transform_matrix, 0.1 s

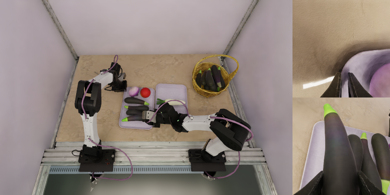R 200 38 89, 26 81 -52, 94 -9 33, 37. L 434 181 19, 17 -29 -94, -8 -96 28, 11. Camera -158 18 954, 49 1 -87, 0 -100 -1
right matrix: -0.226 0.938 0.262 0.200 0.576 -0.088 0.813 0.038 0.786 0.335 -0.520 0.089; gripper: 0.037
left matrix: 0.983 -0.077 0.168 0.434 -0.026 -0.957 -0.288 0.181 0.183 0.279 -0.943 0.019; gripper: 0.011

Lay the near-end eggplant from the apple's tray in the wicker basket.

right matrix: -0.232 0.936 0.265 0.200 0.569 -0.090 0.817 0.039 0.789 0.340 -0.512 0.090; gripper: 0.000
left matrix: 0.988 -0.070 0.135 0.425 -0.034 -0.968 -0.249 0.187 0.148 0.241 -0.959 0.005; gripper: 0.000
